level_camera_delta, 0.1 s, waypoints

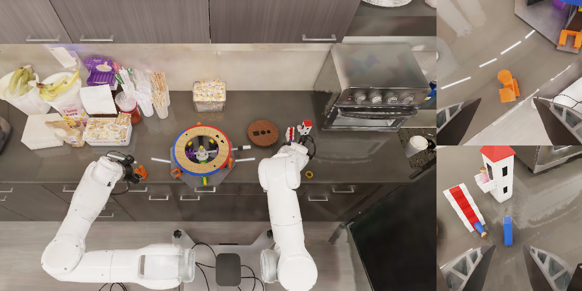R 401 1169 687, 35 74 58, 86 0 -51, 32. L -392 1136 543, 15 89 44, 80 15 -58, 66. Camera 1234, 0 86 51, 100 1 0

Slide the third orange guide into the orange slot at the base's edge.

R500500501500500500499 L496511493499491493499
